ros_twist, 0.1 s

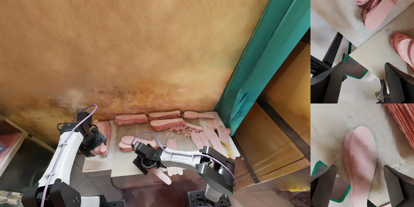R 204 34 29, 33 35 -88, 73 -68 1, 84. L 265 300 157, 17 14 -97, 73 -68 3, 70. Camera -52 -11 834, 68 -4 -74, -9 -100 -3

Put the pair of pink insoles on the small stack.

right_twist: {linear: {x: 0.001, y: -0.004, z: -0.028}, angular: {x: 0.00, y: 0.00, z: 0.00}}
right_gripper: {position: 0.085}
left_twist: {linear: {x: 0.000, y: 0.000, z: 0.000}, angular: {x: 0.00, y: 0.00, z: 0.00}}
left_gripper: {position: 0.070}
